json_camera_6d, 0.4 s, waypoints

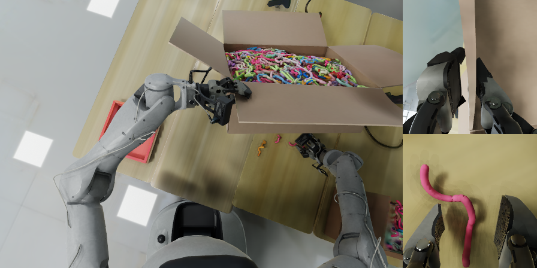R 467 42 1121, -32 -32 89, 71 -70 1, 50. L 130 -114 683, 99 -4 14, -6 76 65, 7. Camera 1123, 1 -17 -99
{"right": {"position": [0.467, 0.042, 1.121], "rotation": [-0.620, -0.636, -0.459, 0.714, -0.700, 0.005], "gripper": 0.050}, "left": {"position": [0.130, -0.114, 0.683], "rotation": [0.126, 0.655, -0.745, -0.062, 0.755, 0.653], "gripper": 0.007}}

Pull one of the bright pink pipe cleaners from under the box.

{"right": {"position": [0.469, 0.042, 1.127], "rotation": [-0.618, -0.636, -0.462, 0.715, -0.699, 0.005], "gripper": 0.050}, "left": {"position": [0.130, -0.114, 0.683], "rotation": [0.127, 0.656, -0.744, -0.062, 0.754, 0.654], "gripper": 0.000}}
